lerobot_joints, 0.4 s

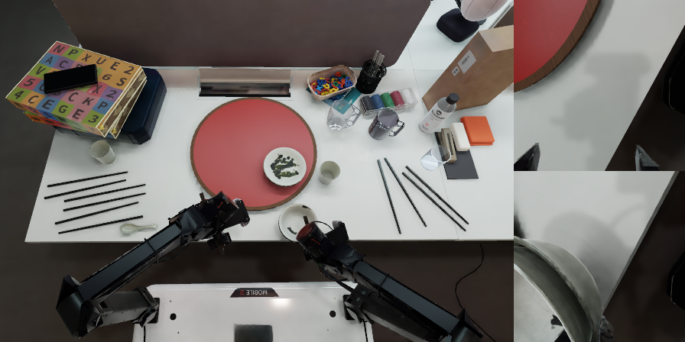R joints 46 59 33 -38 14 113, 189 -160 75, 43 14 -89, -84 -30 -46, 13. L joints -48 82 66 -56 -12 24, 229 99 134, 31 -8 -95, -90 -35 -26, 57. Camera 3 1 1024, 39 -2 -92, -2 -100 1
{"right_j1.pos": 46.5, "right_j2.pos": 58.9, "right_j3.pos": 33.2, "right_j4.pos": -38.4, "right_j5.pos": 13.8, "right_j6.pos": 113.4, "right_grip.pos": 14, "left_j1.pos": -48.4, "left_j2.pos": 82.0, "left_j3.pos": 65.8, "left_j4.pos": -56.3, "left_j5.pos": -11.8, "left_j6.pos": 24.1, "left_grip.pos": 65}

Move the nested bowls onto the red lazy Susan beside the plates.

{"right_j1.pos": 46.1, "right_j2.pos": 59.1, "right_j3.pos": 33.8, "right_j4.pos": -37.3, "right_j5.pos": 14.0, "right_j6.pos": 113.1, "right_grip.pos": 0, "left_j1.pos": -48.4, "left_j2.pos": 82.0, "left_j3.pos": 65.8, "left_j4.pos": -56.3, "left_j5.pos": -11.8, "left_j6.pos": 24.1, "left_grip.pos": 65}
